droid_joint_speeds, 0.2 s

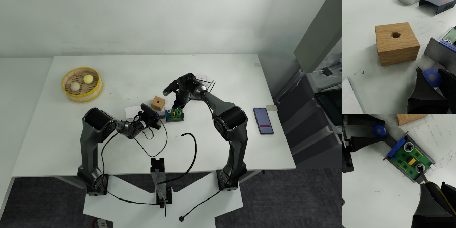R joints 30 111 -88 0 67 -18, 347 -97 114, 8 4 -100, 74 -67 3, 23. L joints -36 115 -37 6 -43 -1, 344 29 19, 65 -56 -52, -65 -76 0, 24. Camera -189 -16 972, 49 -3 -87, -3 -100 1

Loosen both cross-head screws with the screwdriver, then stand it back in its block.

[0.01, 0.01, 0.00, 0.00, -0.02, 0.00, 1.00, 0.00, 0.00, 0.00, 0.00, 0.00, 0.00, 1.00]
